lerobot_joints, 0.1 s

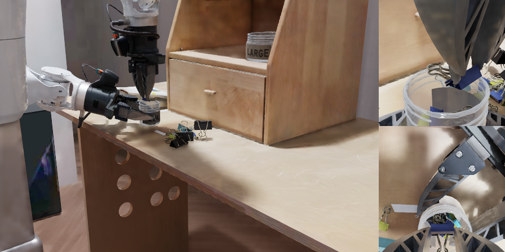R joints 18 -92 -41 -87 13 -14 51, 369 69 88, 1 0 -100, -4 100 0, 18. L joints 112 -74 -85 -99 -4 -3 -36, 381 73 35, 69 -68 -26, -70 -71 0, 50. Camera -197 -792 323, 61 74 -29, 77 -64 -1
{"right_j1.pos": 17.5, "right_j2.pos": -92.1, "right_j3.pos": -40.5, "right_j4.pos": -86.9, "right_j5.pos": 12.9, "right_j6.pos": -14.2, "right_j7.pos": 50.8, "right_grip.pos": 20, "left_j1.pos": 112.3, "left_j2.pos": -74.2, "left_j3.pos": -84.8, "left_j4.pos": -99.3, "left_j5.pos": -4.2, "left_j6.pos": -3.2, "left_j7.pos": -35.9, "left_grip.pos": 57}

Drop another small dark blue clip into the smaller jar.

{"right_j1.pos": 17.0, "right_j2.pos": -91.8, "right_j3.pos": -40.2, "right_j4.pos": -86.9, "right_j5.pos": 12.6, "right_j6.pos": -14.1, "right_j7.pos": 51.0, "right_grip.pos": 14, "left_j1.pos": 112.3, "left_j2.pos": -74.2, "left_j3.pos": -84.8, "left_j4.pos": -99.3, "left_j5.pos": -4.2, "left_j6.pos": -3.2, "left_j7.pos": -35.9, "left_grip.pos": 10}
